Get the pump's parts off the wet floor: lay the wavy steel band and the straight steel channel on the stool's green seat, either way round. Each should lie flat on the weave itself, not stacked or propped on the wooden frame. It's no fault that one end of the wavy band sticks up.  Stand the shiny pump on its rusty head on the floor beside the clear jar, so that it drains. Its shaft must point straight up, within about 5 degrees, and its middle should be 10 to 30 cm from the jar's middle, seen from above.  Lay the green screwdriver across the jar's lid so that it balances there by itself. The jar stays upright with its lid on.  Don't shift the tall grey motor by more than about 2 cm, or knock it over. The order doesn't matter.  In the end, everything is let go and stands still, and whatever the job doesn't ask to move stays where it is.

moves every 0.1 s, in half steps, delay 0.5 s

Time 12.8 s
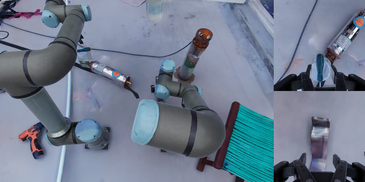C562 R540735373500600500400500496065 L407686449517598503519500402046

R499544508
R499546504
R498538500
R498526500
R500514500500500500494
R500508500500500500494
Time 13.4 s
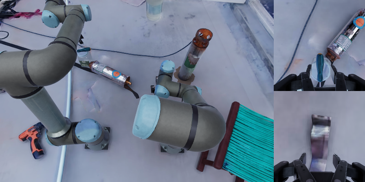C562 R540739375500600500400500496065 L407686449517598503519500402046

R500502498500500500460
R500502498500500500460
R500502498500500500460
R500502500500500500460
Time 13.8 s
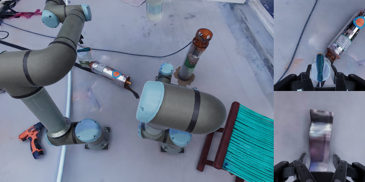C562 R540744375500600500400500496065 L407686449517598503519500402046

R500502500500500500460
R500500500500500500460
hold
R500482498
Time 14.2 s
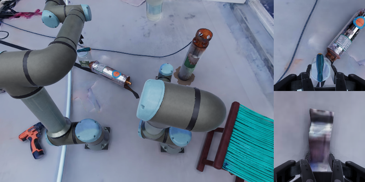C562 R540744375500600500400500495046 L407686449517598503519500402046

R500462500
R502420500
R504394500
R516366484500504500490
R529360470
